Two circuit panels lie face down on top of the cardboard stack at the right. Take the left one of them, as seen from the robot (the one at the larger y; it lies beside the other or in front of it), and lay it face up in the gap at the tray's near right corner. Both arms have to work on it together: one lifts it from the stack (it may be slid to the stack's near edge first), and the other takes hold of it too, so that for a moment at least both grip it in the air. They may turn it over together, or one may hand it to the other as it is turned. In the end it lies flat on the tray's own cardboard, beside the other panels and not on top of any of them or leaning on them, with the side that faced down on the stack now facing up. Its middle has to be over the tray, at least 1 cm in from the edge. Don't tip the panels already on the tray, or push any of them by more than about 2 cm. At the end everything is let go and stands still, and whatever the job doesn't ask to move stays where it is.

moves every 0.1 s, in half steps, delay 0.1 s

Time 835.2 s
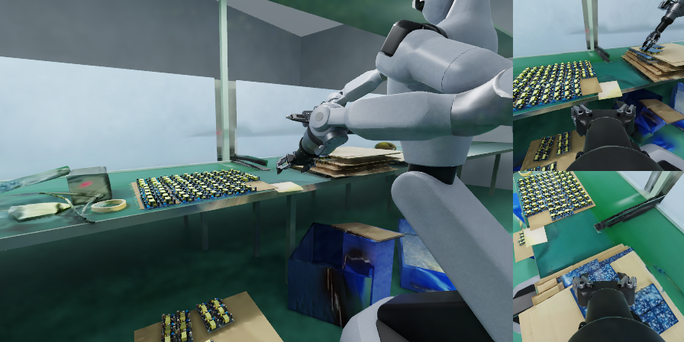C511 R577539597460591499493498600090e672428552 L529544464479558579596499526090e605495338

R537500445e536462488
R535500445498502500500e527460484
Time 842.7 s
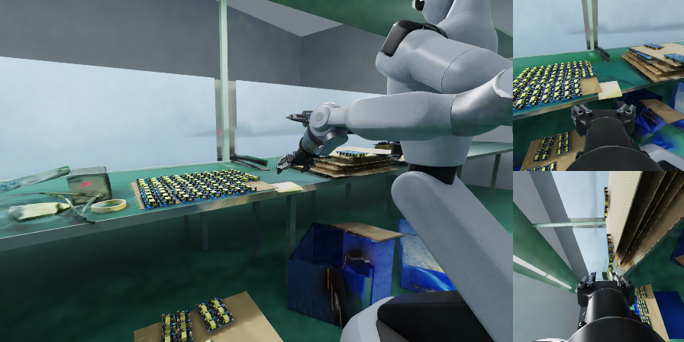C511 R636530541401502510502600501042e755455515 L529544464479558579596499526090e605495338

R485528516
R478528523
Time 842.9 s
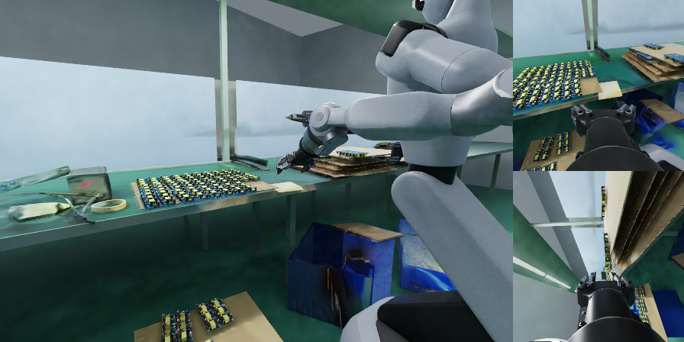C511 R635533541401502510502600500042e757459513 L529544464479558579596499526090e605495338

R484516522
R484504522
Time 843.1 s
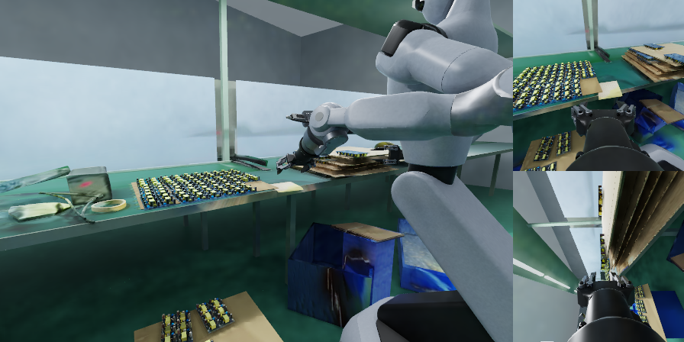C511 R633536543401502510502600500042e758467508 L529544464479558579596499526090e605495338

R480500521
R480496521
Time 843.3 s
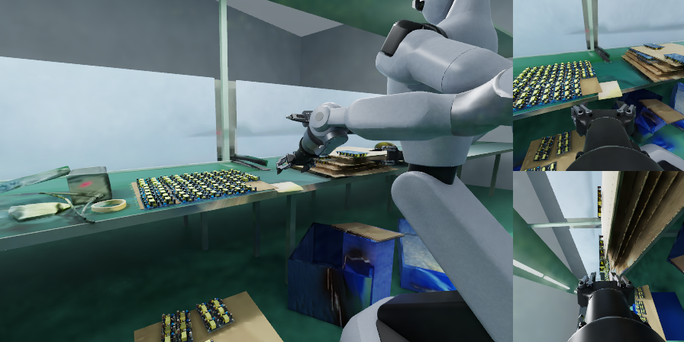C511 R631537545401502510502600500042e758470507 L529544464479558579596499526090e605495338

R483496518
R486498514
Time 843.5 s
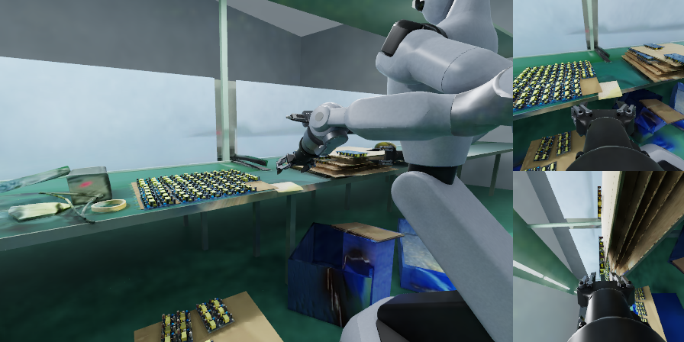C511 R630537546401502510502600500042e758472506 L529544464479558579596499526090e605495338

R490496511
R492496511
